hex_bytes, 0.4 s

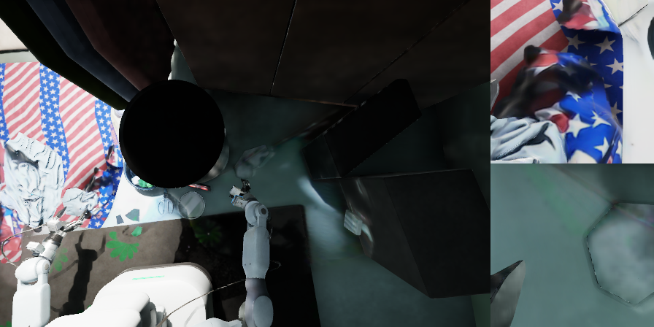R -41 1220 -12, -29 86 41, 48 -24 84, 76. L -857 1134 -125, 12 58 81, 99 -1 -14, 101. Camera 1363, 0 100 9, 100 0 0

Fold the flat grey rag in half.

7519698AC85A77D6CE42A800800800800800800000
